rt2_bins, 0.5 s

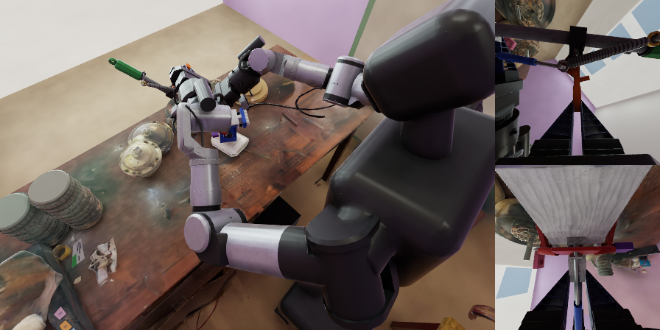R 627 1 206, 40 58 -71, -82 58 2, 28. L 651 27 396, 86 -43 -25, 49 61 62, 13. Camera 49 386 910, 37 -39 -85, -72 -69 0

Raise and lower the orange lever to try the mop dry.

0 127 128 127 128 129 128 254 141 145 138 73 168 126 255
